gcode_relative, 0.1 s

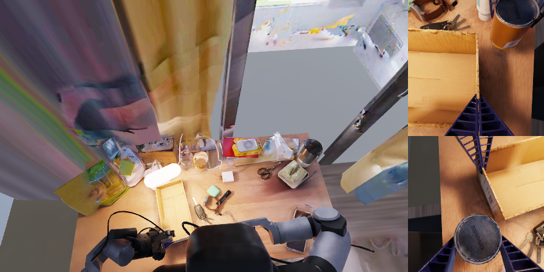R 183 33 88, 6 63 -77, 99 -10 0, 56. L 209 156 66, 14 -63 -76, -98 -22 0, 3. Camera 52 11 1235, 49 -2 -87, -8 -100 -2

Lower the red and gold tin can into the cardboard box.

T1 G91 G1 X0.1 Y-0.3 Z-1.6 A-0.1 B0.1 C-0.1 S15.4
T2 G91 G1 X0.0 Y0.0 Z0.0 A0.0 B0.0 C0.0 S0.0
